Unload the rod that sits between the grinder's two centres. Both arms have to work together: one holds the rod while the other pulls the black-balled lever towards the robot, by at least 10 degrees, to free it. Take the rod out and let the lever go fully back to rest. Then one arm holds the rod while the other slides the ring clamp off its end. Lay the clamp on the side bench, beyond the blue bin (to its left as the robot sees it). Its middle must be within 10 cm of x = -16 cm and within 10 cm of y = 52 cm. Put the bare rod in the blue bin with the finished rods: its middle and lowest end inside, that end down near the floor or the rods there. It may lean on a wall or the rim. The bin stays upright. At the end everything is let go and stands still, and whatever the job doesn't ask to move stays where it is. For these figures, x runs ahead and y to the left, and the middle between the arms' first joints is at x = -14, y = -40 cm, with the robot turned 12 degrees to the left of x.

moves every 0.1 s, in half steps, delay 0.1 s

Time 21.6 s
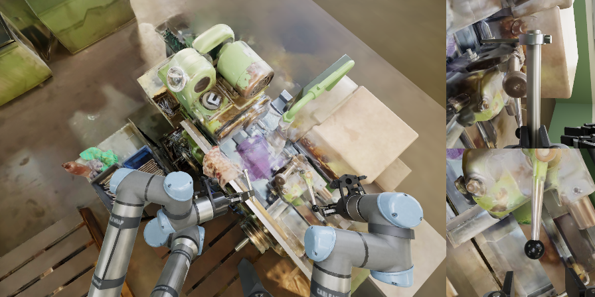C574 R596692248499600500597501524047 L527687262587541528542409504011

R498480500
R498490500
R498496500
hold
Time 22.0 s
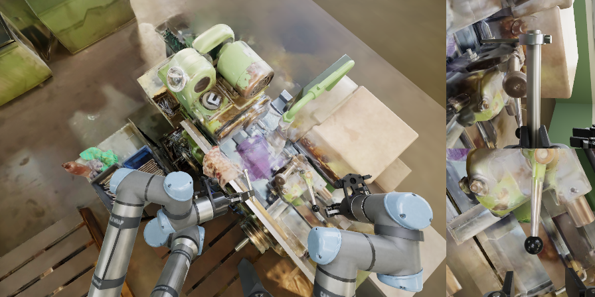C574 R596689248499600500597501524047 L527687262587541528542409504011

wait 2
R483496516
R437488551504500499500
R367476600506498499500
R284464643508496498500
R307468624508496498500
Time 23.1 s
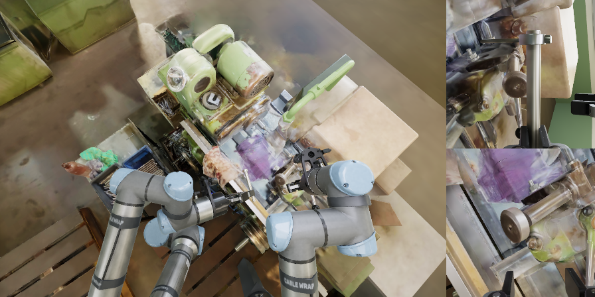C574 R563683269499600504597500525047 L527687262587541528542409504011

R267474569507496503500
R258474557507496503500
R282478544505496503500
R338484528
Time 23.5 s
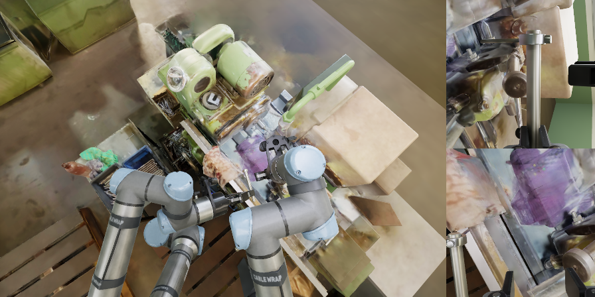C574 R536680278498600507596500527047 L527687262587541528542409504011

R399490514
R446496507
R474498503
R488500502
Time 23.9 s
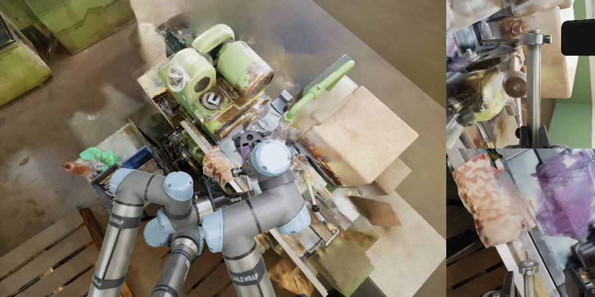C574 R521678280497600508596501527047 L527687262587541528542409504011

R494500501
hold
hold
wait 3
R500508500500500500487
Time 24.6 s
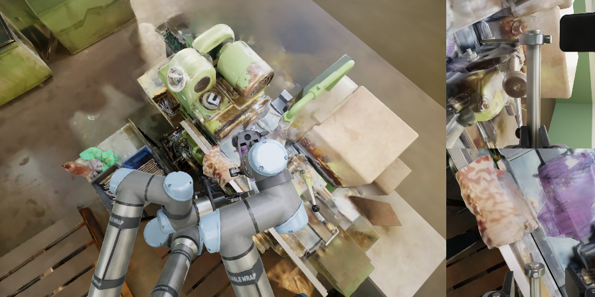C574 R520678281497600508596500528047 L527687262587541529542409504011

R500514500500500500487
R500516500500500500487
R500518500
R500516498
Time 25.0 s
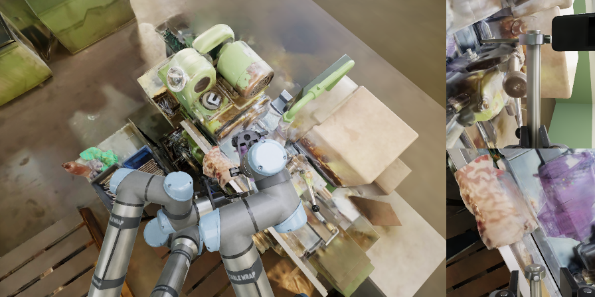C574 R520680281497600508596500528036 L527687262587541529542409504011

R500516498
R500516498
R500512498
R500512498
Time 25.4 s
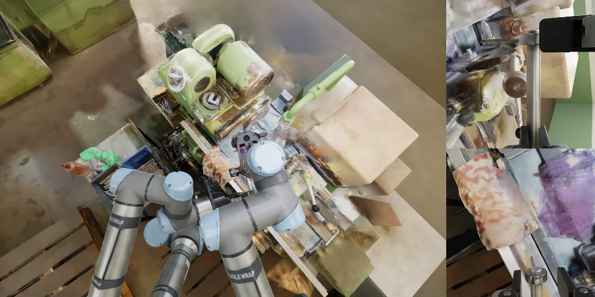C574 R519682281497600508596500528034 L527687262587541529542409504011

R500510498
R500510498
R500510498
R500510498
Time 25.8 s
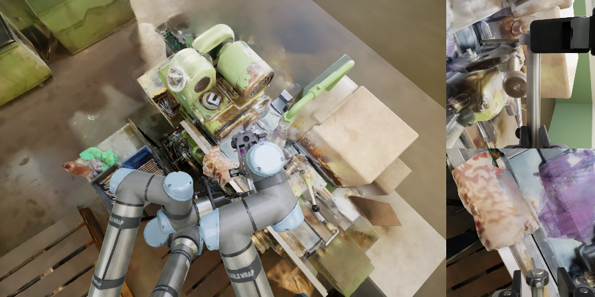C574 R519683281497600508596500528034 L527687262587541529542409504011

R500508500
R500506500
R500506500
R500506498
